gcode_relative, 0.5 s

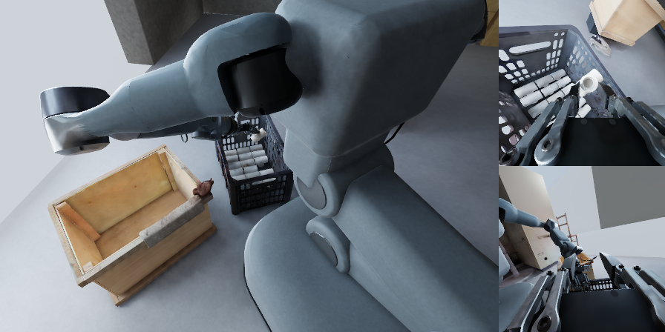R 393 -126 483, 15 99 6, 98 -14 -15, 48. L 366 -18 245, 14 -76 -63, -74 -51 44, 33. Camera -273 395 906, 56 -34 -75, -52 -85 -1

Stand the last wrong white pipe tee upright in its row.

T1 G91 G1 X2.8 Y22.6 Z-21.9 A0.0 B0.0 C0.0 S48.2
T2 G91 G1 X17.1 Y21.2 Z55.8 A-18.9 B5.5 C1.9 S21.3
